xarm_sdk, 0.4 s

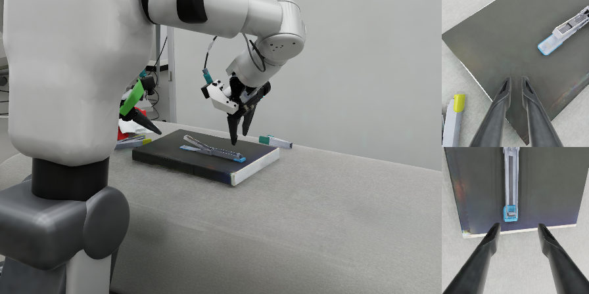R 308 -107 83, 30 24 -93, 96 -9 28, 39. L 318 118 61, 53 -56 -64, -71 -70 1, 12. Camera -714 -664 424, 82 48 -30, 51 -86 0
right.set_servo_cartesian([307.9, -106.6, 82.9, 163.1, -14.8, 88.9])
right.set_gripper_position(801)
left.set_servo_cartesian([318.0, 118.2, 60.7, 178.8, -50.4, -44.6])
left.set_gripper_position(252)

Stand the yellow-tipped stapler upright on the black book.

right.set_servo_cartesian([302.6, -110.0, 116.3, 162.8, -14.9, 88.9])
right.set_gripper_position(849)
left.set_servo_cartesian([318.1, 209.4, 57.7, 179.8, -41.9, -38.0])
left.set_gripper_position(841)
